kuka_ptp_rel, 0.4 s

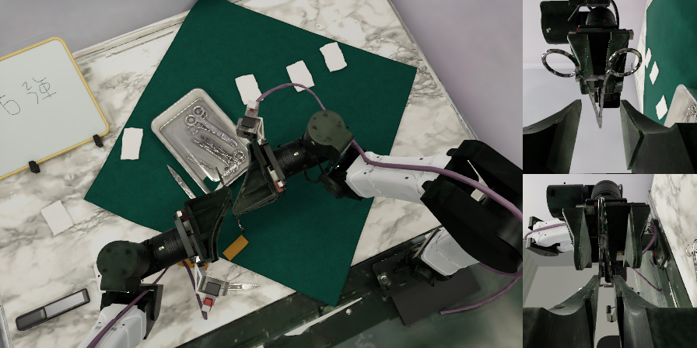R joints 26 103 39 63 -65 90, 244 1 183, -2 100 -1, -2 -1 -100, 17. L joints -29 91 25 65 61 91, 262 17 181, 2 -100 -1, -1 1 -100, 44. Camera 155 -2 774, 21 -9 -97, -40 -91 0

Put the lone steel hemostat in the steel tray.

R: PTP_REL {A1 -0.01, A2 0.11, A3 -0.03, A4 -0.07, A5 -0.08, A6 -0.04}
R: GRIP(0.0)
L: GRIP(0.0)
